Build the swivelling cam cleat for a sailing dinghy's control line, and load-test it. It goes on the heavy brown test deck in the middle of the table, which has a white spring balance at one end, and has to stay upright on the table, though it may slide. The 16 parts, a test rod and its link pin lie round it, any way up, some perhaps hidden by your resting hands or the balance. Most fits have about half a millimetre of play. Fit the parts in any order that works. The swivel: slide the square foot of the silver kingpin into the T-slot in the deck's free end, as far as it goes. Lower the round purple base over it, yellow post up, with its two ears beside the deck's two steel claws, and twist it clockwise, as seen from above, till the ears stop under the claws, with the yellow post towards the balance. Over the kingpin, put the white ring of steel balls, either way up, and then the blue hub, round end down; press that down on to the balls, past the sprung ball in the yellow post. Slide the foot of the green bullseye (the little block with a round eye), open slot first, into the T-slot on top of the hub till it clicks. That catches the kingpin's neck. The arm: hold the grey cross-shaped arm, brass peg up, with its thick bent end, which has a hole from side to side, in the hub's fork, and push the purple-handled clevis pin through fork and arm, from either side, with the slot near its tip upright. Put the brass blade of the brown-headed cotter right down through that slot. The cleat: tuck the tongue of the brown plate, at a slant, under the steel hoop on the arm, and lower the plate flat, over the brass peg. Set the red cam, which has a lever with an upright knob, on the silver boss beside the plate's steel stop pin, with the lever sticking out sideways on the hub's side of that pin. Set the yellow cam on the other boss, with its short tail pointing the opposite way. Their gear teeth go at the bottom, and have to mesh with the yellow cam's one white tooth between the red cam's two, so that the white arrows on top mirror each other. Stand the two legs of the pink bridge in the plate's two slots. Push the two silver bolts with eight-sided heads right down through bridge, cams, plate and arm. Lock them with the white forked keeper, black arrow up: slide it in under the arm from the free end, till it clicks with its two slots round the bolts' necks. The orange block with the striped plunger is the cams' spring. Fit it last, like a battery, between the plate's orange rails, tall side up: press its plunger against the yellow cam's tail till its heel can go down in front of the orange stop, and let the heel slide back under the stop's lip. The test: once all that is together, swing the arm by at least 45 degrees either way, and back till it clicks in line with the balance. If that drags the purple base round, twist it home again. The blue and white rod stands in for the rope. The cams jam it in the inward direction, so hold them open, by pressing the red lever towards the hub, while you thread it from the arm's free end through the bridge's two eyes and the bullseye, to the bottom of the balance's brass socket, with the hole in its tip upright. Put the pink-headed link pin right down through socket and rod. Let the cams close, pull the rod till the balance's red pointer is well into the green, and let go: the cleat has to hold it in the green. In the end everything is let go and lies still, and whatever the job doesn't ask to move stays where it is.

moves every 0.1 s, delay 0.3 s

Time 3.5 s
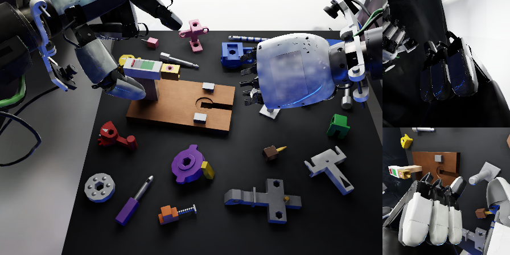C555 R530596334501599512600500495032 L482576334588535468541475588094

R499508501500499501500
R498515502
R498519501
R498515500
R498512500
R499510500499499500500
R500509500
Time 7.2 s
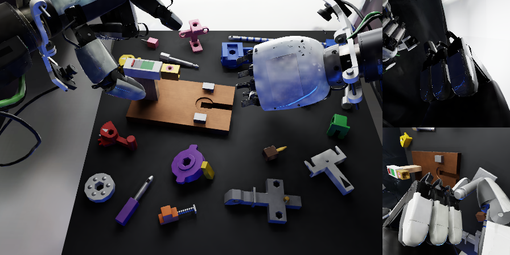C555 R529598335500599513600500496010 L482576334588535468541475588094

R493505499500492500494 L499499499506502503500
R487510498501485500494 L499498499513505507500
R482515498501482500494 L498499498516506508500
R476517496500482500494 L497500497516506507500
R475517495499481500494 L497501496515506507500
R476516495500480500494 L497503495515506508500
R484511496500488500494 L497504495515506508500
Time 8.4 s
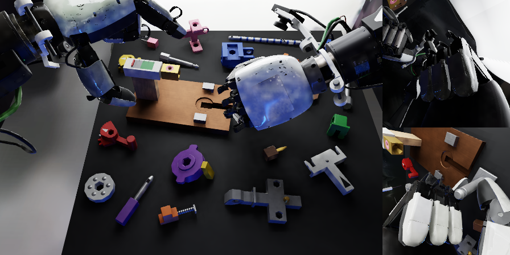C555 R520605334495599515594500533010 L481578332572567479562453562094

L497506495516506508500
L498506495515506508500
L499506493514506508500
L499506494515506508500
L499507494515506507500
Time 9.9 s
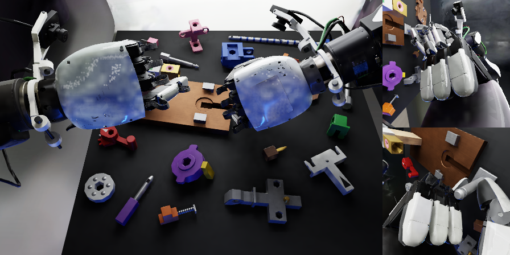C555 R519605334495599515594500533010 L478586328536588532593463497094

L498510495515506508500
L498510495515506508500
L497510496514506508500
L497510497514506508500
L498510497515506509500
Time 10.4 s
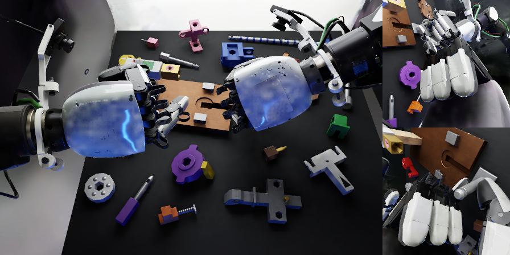C555 R519605334495599515594500533010 L478590325528579554596482477094

L498510496515505509500
L498510496514505509500
L498510497514505509500
L497510498515506509500
L497510498515506509500
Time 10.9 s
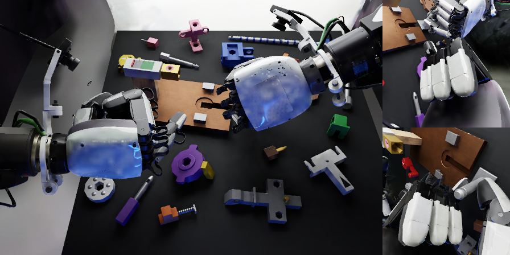C555 R519605334495599515594500533010 L477593324525567570594501466094

L497510498515505509500
L498510499515505508500
L499510500514505509500
L499507500508503506500
L499504501502501502500
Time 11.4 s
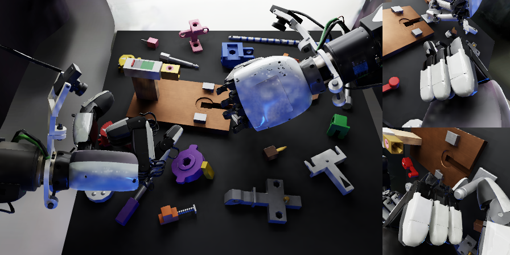C555 R519605334495599515594500533010 L476596323524548584588525461094

L499502500
hold
hold
hold
hold
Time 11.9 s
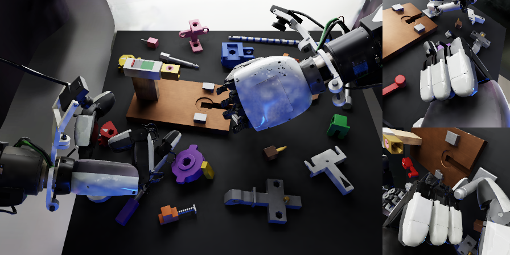C555 R519605334495599515594500533010 L476598323524541588585535460094

R497501501
R494502502
R492502502
R493502501
R496501500
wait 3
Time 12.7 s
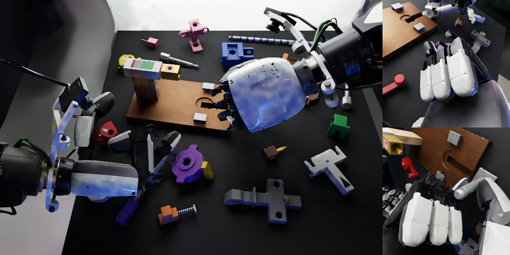C555 R517606334495599514594500534010 L476598323524541588585534460094

hold
R500499501
R499499501
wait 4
R499500501
R498500502
R497500502
R495500501
R494500501
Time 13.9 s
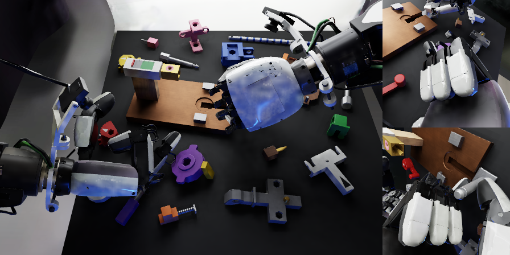C555 R517606335495599514594500534010 L476598323524541588585534460094

R493500501
R493500500
R494500500
R494500500
R494500500
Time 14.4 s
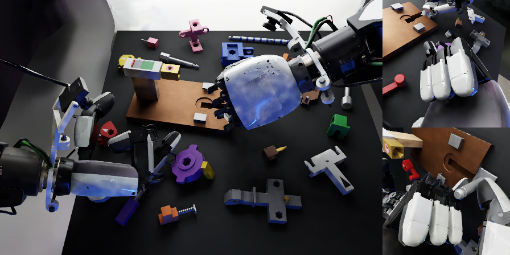C555 R516606335496599513594500533010 L476598323524541588585534460094

R494500501
R495500501
R496501500
R497500499
R498501498
R499501498
R499500498
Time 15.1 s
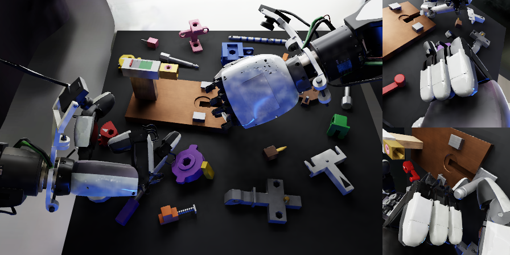C555 R515606336496599514594499533010 L476598323524541588585534460094

hold
R499501498
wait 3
R503500498
R506500497
R506500497
R509500498
R513499499
R514500500
R515499499
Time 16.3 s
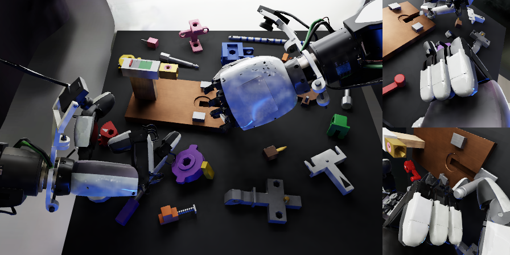C555 R514606336494599516594500534010 L476598323524541588585534460094

R517499499
R516499500
R513499500
R512499503
R513499504
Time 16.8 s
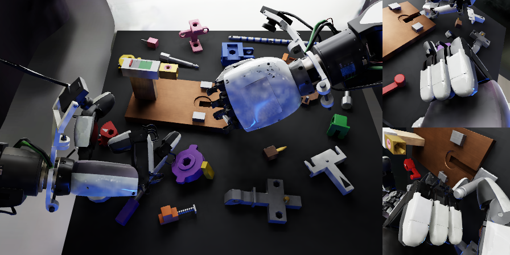C555 R516605334494599515594500534010 L476598323524541588585534460094

R513499505
R513499505
R510500504
R506500503
R503500501
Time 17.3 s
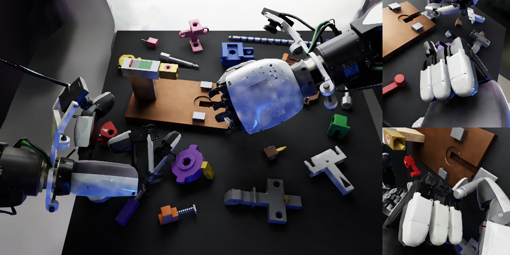C555 R516605334494599514594501535010 L476598323524541588585534460094

hold
hold
hold
hold
R497501501500499501495
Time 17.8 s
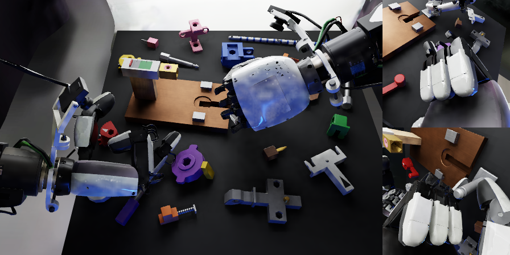C555 R519605335495599514594500534010 L476598323524541588585534460094

R495501502500498502495
R493502503
R490503502499498502495
R490503500499497502495
R493502500
R496501499
R497500499
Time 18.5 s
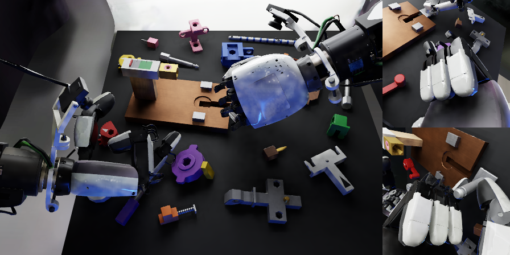C555 R517606336492599514593502536010 L476598323524541588585534460094

R498500499
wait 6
R498500501
R496499502
R494499502
R494499502
R493499502
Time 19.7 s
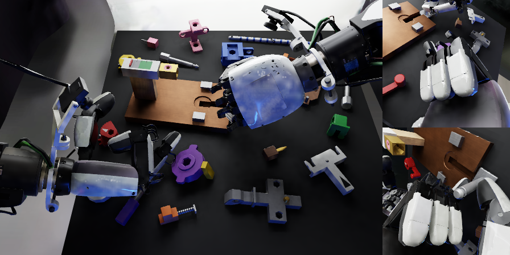C555 R516606336492599514593503537010 L476598323524541588585534460094

R492499501
R492499501
R493498501
R495499501
R496501501503500500495
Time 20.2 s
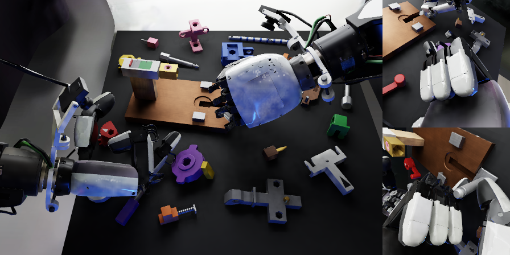C555 R516606336493599512593502537010 L476598323524541588585534460094

R495500500
R493499500500500501495
R493499500
R493499500
R493499500
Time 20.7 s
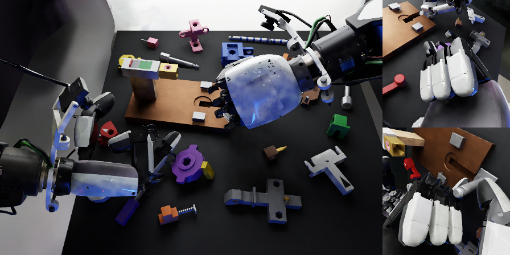C555 R516606336493599514593502537010 L476598323524541588585534460094

R493499500
R494499500
R494499500
R494499499
R496500499
R497500499
R498500498
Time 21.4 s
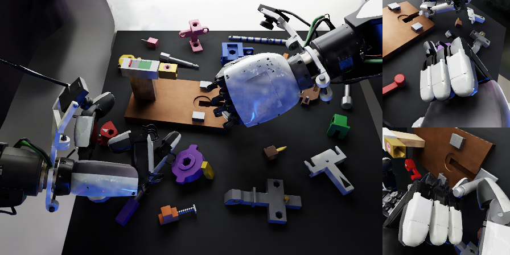C555 R515606337493599513593502536010 L476598323524541588585534460094

R499501498
R499501498
R500501498
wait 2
R504500498
R507500498
R508500499
R512500500
R515499500
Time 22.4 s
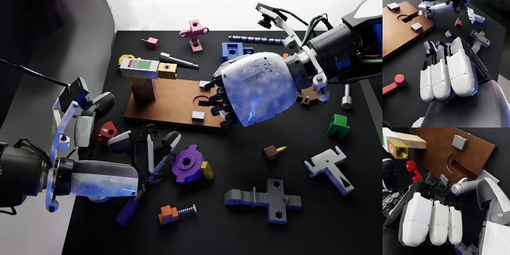C555 R514605337492599514593503536010 L476598323524541588585534460094

R515499500
R517498500
R518498500
R516498501
R515499505501502498495
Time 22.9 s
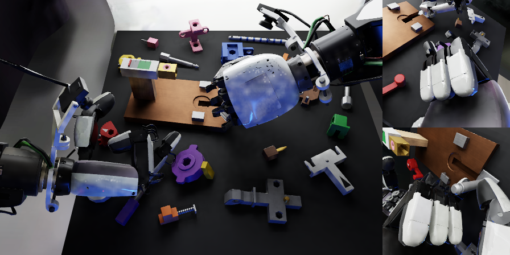C555 R514605336491598515593503537010 L476598323524541588585534460094

R515499506501503498495
R515499507501503498495
R515499507501503498495
R515499507501503498495
R512499506
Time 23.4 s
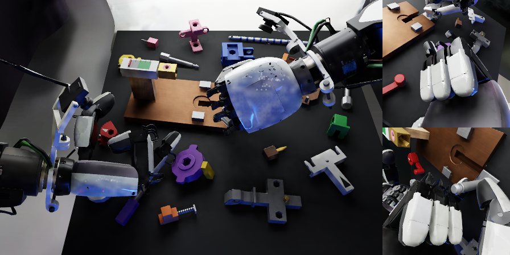C555 R514605333490599513592504539010 L476598323524541588585534460094

R508500504
R503500502
hold
hold
hold
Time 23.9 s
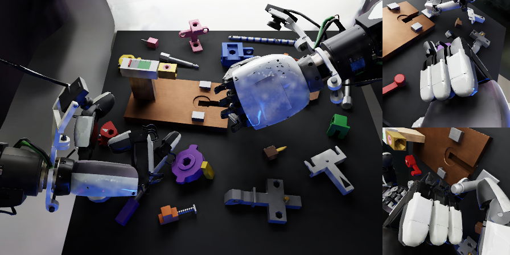C555 R517605335492599514593503537010 L476598323524541588585534460094

R497501500502499503495
R495503500503498506495
R495504500502499506495
R496505500502499506495
R493504500504498508495
R495504499502498506495
R497504497
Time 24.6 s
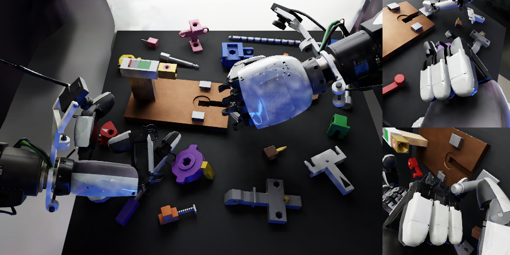C555 R517605337484597520592507538010 L476598323524541588585534460094

R497501498
R496500498
R497500499
R497499499
R498500499
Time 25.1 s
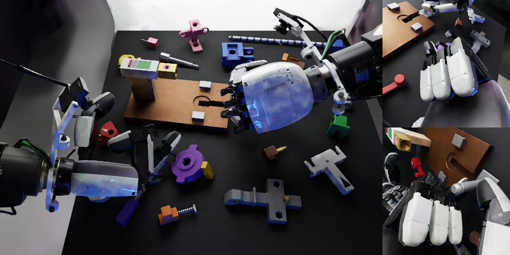C555 R517606337480596521591511539010 L476598323524541588585534460094

hold
hold
hold
hold
hold
R499499500
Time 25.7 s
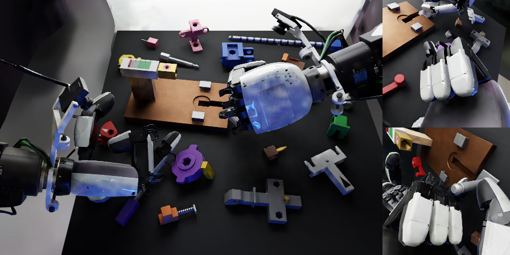C555 R516606336479595521591511540010 L476598323524541588585534460094

R499498500
R499498500
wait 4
R499500501
R498501501
R496501501
R494501501
R493500500499499500495
R494500500498499500495
R496500501
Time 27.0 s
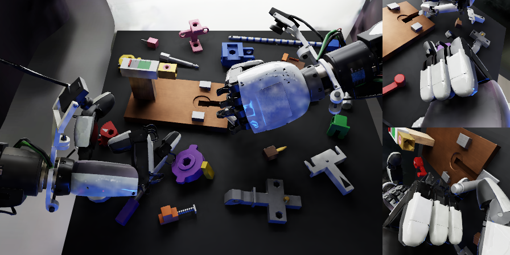C555 R515606336479595521591512540010 L476598323524541588585534460094

R498499501499500500495
R501500502501500500495
R503501503504500500495
R503502502504500499495
R502502500
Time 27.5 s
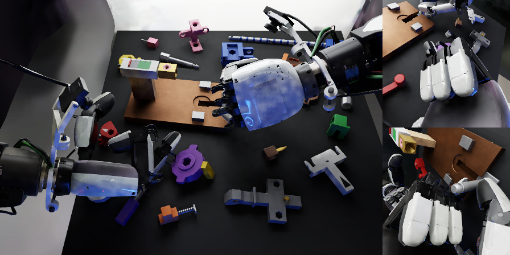C555 R513606337479596519591512540010 L476598323524541588585534460094

R499501499500501500495
R498500499498501500495
hold
hold
hold
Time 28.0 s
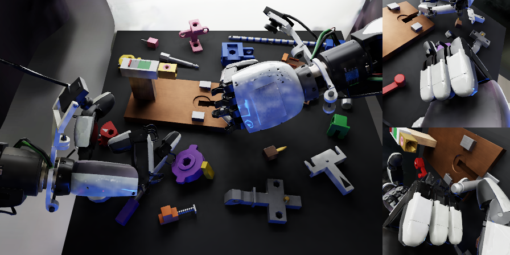C555 R513606337479595521591511541010 L476598323524541588585534460094

hold
R495501502
R489501502
R485501502
R483500502
R483500502
R483501502
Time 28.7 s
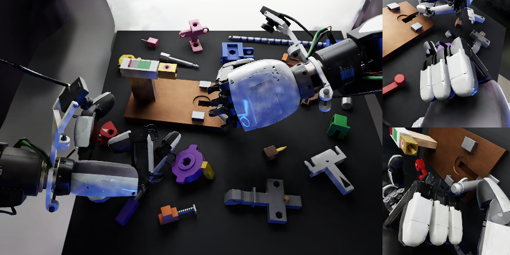C555 R511606337479596520591512540010 L476598323524541588585534460094

R483501502501499501495
R485501502
R488501501
R490501501
R491501501
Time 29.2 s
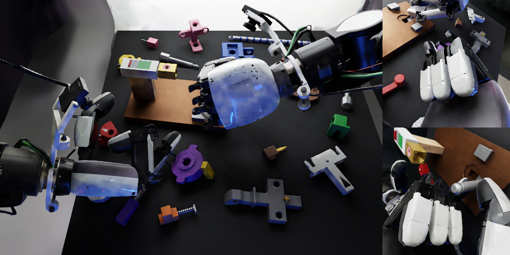C555 R504606338478595521590512541010 L476598323524541588585534460094

R491501501
R492501501
R493501501
R493501501
R495501500
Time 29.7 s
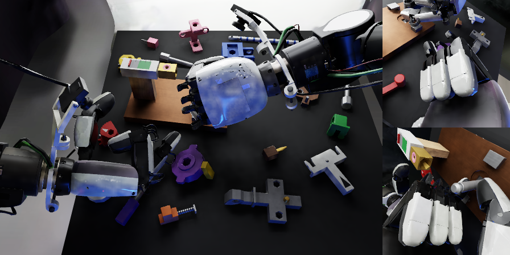C555 R501606339478595521590512541010 L476598323524541588585534460094

R497501500
R498501500
R498501500
R498501500
R498501500
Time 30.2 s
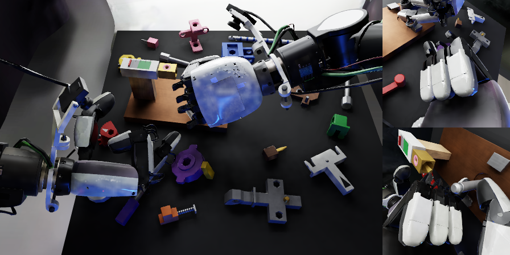C555 R499606339478595520590512541010 L476598323524541588585534460094

R498501500
R498501499
R498501499
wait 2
R501500501
R503499502
R503499501500500500517
R502500501500500500517
R502500501500500500513
R503499500500500500508
R504498499500500500506
R504498499499500500505
R503499499499500500505
R504499501500500500505
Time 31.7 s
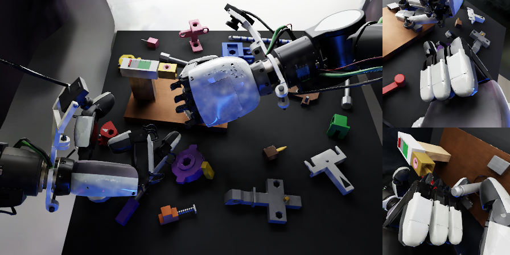C555 R498606340478595522591511541015 L476598323524541588585534460094

R504496500500500500505
R503493498
R505480496
R507470494
R507476498
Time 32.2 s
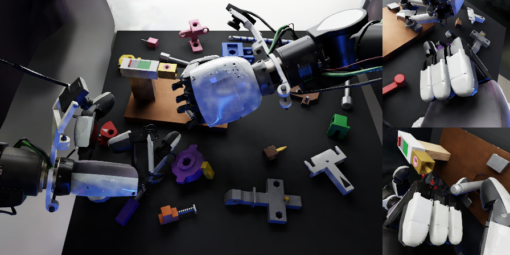C555 R499605339478595521591512541016 L476598323524541588585534460094

R506489502
R504499502
R502501500
hold
hold
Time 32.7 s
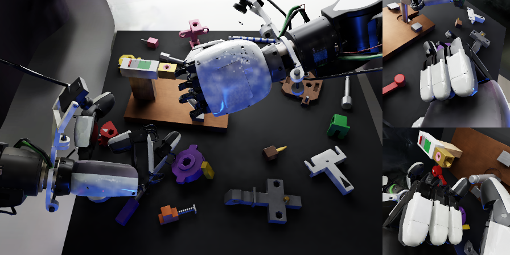C555 R501597338478595521590512541016 L476598323524541588585534460094

hold
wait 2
R500494500 L500496500494496499477
R501488500 L500492499488492497477
R502483500 L501489498486490496483
R503481500 L502489497486490496494
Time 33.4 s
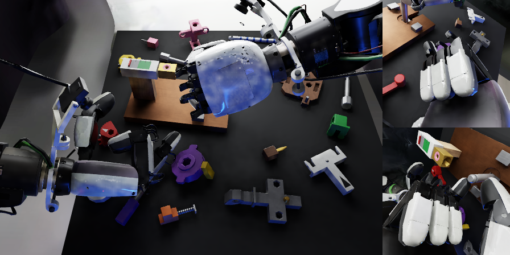C555 R501597337478595521590512541016 L476599323523543587585534460092

R507484500 L503491497486491496500
R511487500 L503492497486491496500
R518494501 L504493498486490496500
R523499501 L504494498486490496500
R531505501 L504495498487491496500
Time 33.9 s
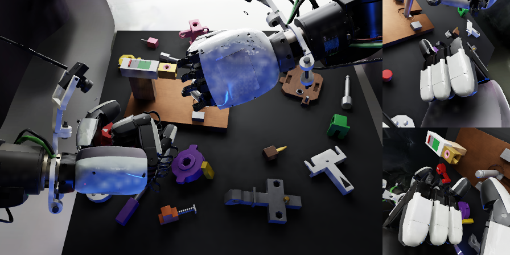C555 R502591336478595520590512541016 L476597321514563576593519468073

R537510500 L504495498488492497500
R533510500 L503495499491494498500
R534512502 L503495500492494498500
R535514501 L503497499491493497500
R533515500 L503497499492494497500
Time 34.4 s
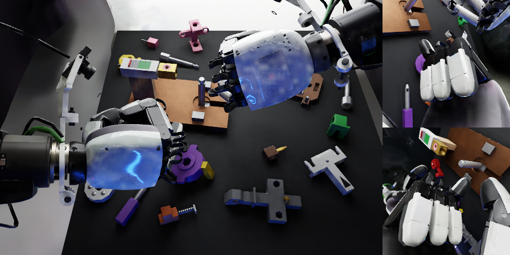C555 R513592336478595521590512542016 L478596320508580560598506479073

R521509501 L504497499489493497500
R508503501 L504498499487491497500
L505496499487490496500
L506497498486490496500
L507498498486491496500
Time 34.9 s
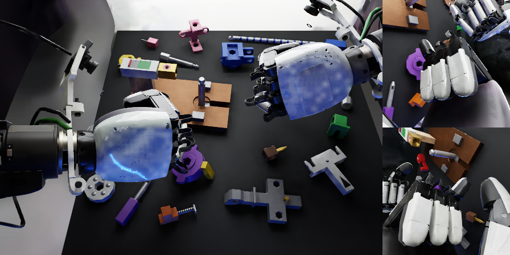C555 R526598336479595521591511540016 L480596319505589545600499491073

L507498499486491496500
L507498499486491496500
L507498499487491497500
L506499499487491497500
L506500499486491496500
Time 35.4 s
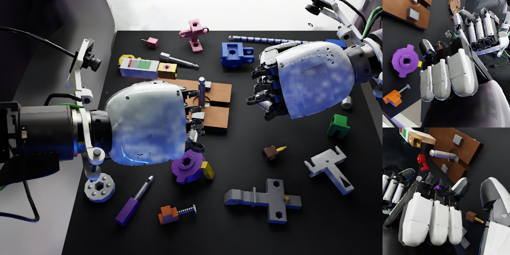C555 R526598336479595521591511540016 L482596318507598517599491512073

L506500499486491496500
L506500500486491496500
L507501500486491497500
L506501502487491497500
L506502502487491497500
